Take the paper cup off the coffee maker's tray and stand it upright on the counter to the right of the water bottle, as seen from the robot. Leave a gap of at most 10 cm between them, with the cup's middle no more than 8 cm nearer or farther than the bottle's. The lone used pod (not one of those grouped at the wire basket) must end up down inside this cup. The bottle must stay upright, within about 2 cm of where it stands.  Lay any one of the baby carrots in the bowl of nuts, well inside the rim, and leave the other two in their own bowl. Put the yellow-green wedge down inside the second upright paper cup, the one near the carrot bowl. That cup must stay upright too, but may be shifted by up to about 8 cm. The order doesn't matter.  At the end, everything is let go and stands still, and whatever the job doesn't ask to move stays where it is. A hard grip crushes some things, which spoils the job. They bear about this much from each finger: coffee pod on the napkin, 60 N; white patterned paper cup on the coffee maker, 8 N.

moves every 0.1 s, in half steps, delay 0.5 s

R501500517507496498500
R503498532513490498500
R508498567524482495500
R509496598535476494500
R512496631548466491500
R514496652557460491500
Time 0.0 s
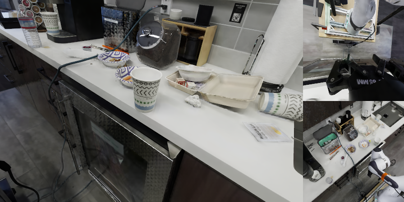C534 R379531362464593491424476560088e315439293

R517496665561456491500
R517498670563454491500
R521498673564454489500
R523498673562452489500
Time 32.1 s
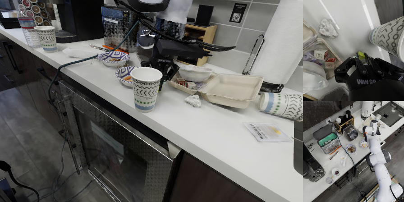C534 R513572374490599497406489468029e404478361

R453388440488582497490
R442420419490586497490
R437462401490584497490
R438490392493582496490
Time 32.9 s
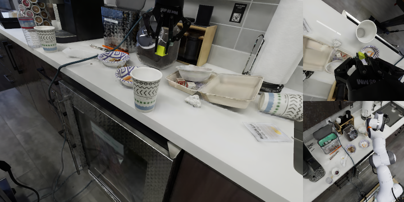C534 R513538370496600502403495523029e397464356

R469486472494518498490
R478482481494510500490
R485480487494504500490
R489480488492502500490
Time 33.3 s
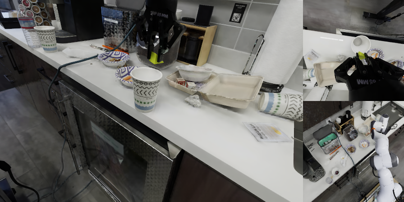C534 R508540356499600502417498556028e390455355

R493478488492500500490
R493478488492500500490
R494480492
R493486494
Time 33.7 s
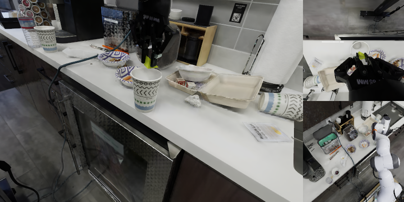C534 R505541353500600503423498564028e387452355

R493494496
R495498496
R496502499
hold
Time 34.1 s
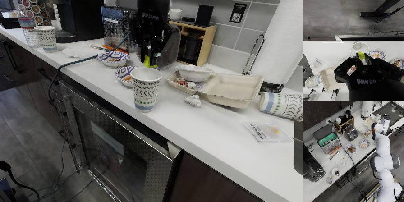C534 R505540352500600501424500564028e387452355

hold
hold
hold
hold
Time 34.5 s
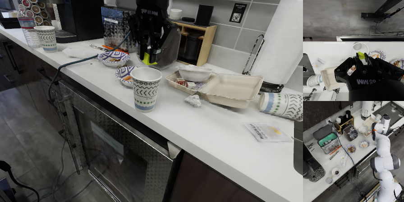C534 R504539352500600500424501565028e385451355

hold
R502516501
R502532501
R502554501
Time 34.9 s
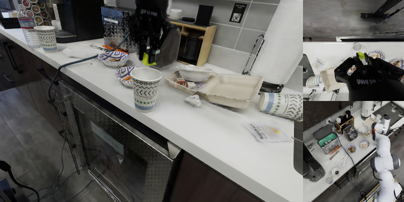C534 R504539352500600500424500565028e385451355

R506572502
R510584501
R514588502
R516576503504500495490
R518560501506500493490
R520540502506500493490
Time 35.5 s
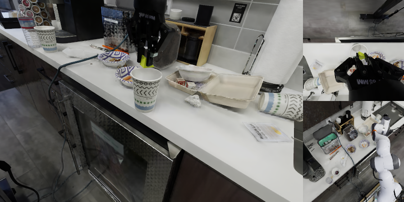C534 R502542351498600499424499565028e386451355

R520524502506500493490
R520516504506498493514
R519514506508498494508
R517514505507498496508
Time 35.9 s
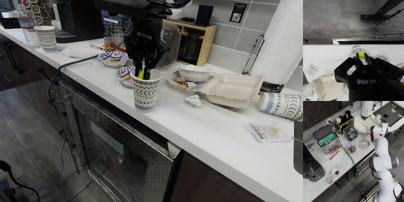C534 R501552351497600497424500565028e387453357

R517514505507498496500
R514494502506498495500
R510472501
R507432506501500498500
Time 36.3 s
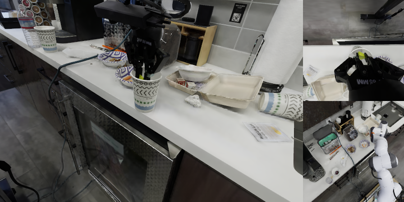C534 R501554351498600497424500565031e388454357

R501396511500502500500
R484402549500530500500
R463422583499558504500
R442462612496578505500
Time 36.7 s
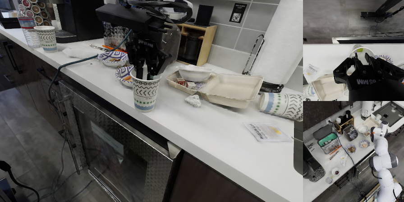C534 R503555351499600499424500565036e388454357

R432494626494588507500
R432528618492592506500
R438550605492592506500
R454558578493584504500
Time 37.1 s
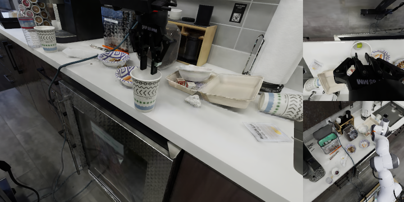C534 R505545355502600502428500570036e386452356

R469560562494574500500
R483546539494558498500
R490532526496544499500
R495516511496528499500
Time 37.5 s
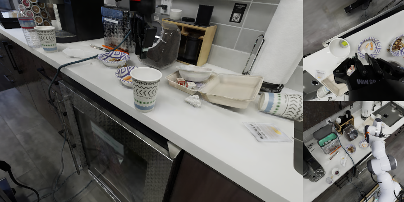C534 R497545376500600503462498593036e381451361

R498504501496516499500
R499496496496510499500
R499494498498508499500
R499494498498506499500
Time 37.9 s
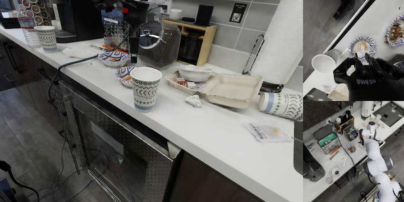C534 R492553387500600501495499600036e379453367

R498496499498506499500
R496498501
R496500501
R496502499
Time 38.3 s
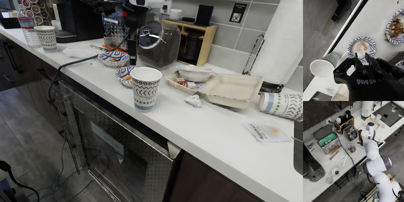C534 R492555388500600501502499600036e379454368

R497502497
R497502497
hold
hold
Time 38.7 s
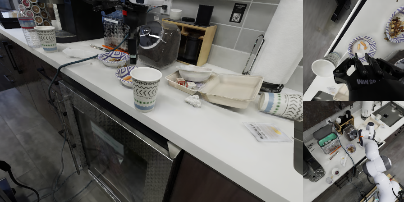C534 R492554388500600501504499600036e378454369

hold
hold
R498514501500498500490
R497530503500500500490
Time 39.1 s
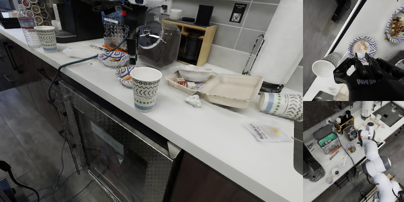C534 R492555388500600500505500600036e378454369

R496558505500500500492
R500582506
R505592506
R509590505
R512574501
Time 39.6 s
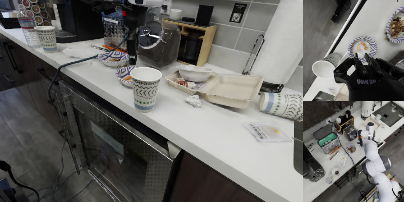C534 R491555387500600500505500600030e378455369

R515558500
R514542502503496497500
R514532502503496497500
R512520503503494497500
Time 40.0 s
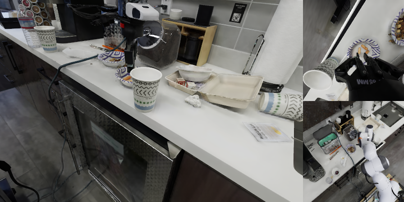C534 R489565388499600499507501600026e379457372

R512514503503494497500
R511508505505494497500
R511506505505496497500
R511506505505496497474
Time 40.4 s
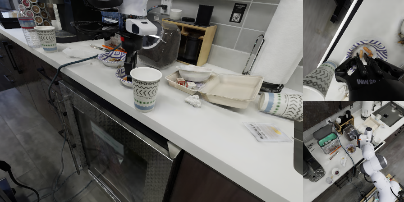C534 R489574388499600498507502600026e381461374

R511506505503496497474
R509504505503496497477
R507502504502498499486
R503502503502498499487
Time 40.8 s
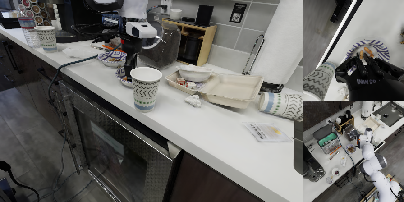C534 R489575388499600498507502600026e381462374

R501502502502500501487
R499486504
R499470504
R495436509500498500490
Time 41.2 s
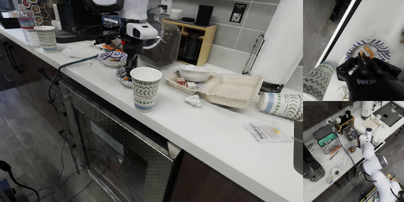C534 R491576388500600499506501600013e382462374

R492404512
R469390543498486501490
R443388569495474503490
R418418601494462505490
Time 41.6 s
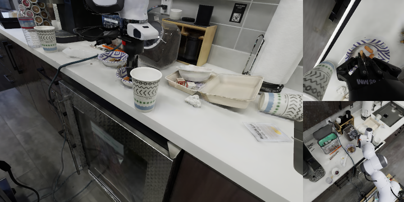C534 R491576388500600500505500600013e382461373

R405450618493452504490
R400476623491446504490
R400492621491444504490
R406496616491444504490
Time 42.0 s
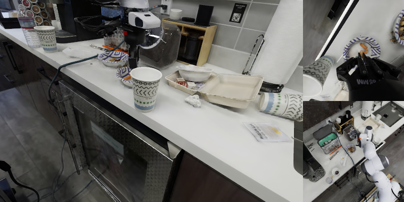C534 R492566393502600503501497600013e380458371

R412492616491444502490
R432510591492454500490
R449532568492464500490
R472552533492478500490
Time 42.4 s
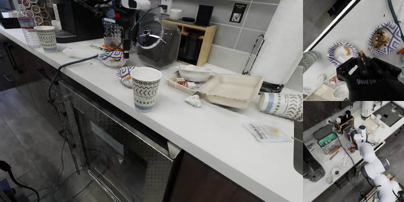C534 R480559413502600503477497597013e373454372

R493566510490488497490
R506562495490496497490
R509552490492498498490
R509530490494500498490
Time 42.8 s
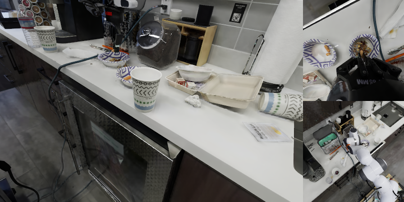C534 R467560433499600504453496588013e369454375

R507512492
R506502495
R503498497
R503498497
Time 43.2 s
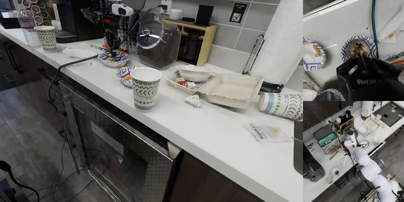C534 R464568437499600502447498585013e369457378

R503498497
R503498497
R503500497
R504500495
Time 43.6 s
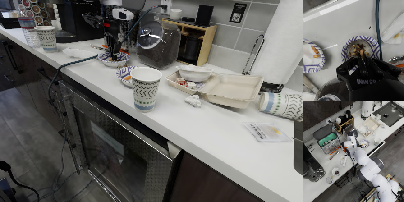C534 R464571437500600501447499585013e370458379

R502500494
R501500496
hold
hold
R496500499
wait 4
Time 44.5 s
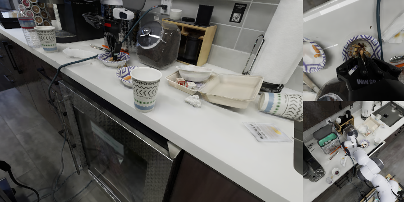C534 R465571436500600501447500585013e370458379

hold
R500500500500500500514
R500500500500500500512
R500498500500500500512
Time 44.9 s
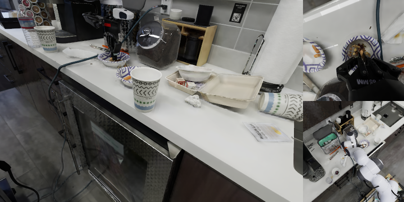C534 R465571436500600500447500585013e370459380

hold
R497484497
R493470496
R488444492
R481418488
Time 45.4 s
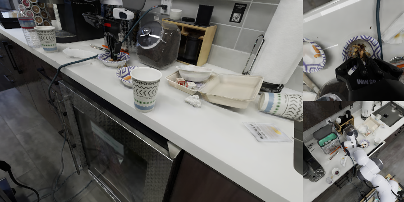C534 R465571436500600500447500585023e370459380

R473392484
R468376482
R464382479502502501540
R464396479502502501540
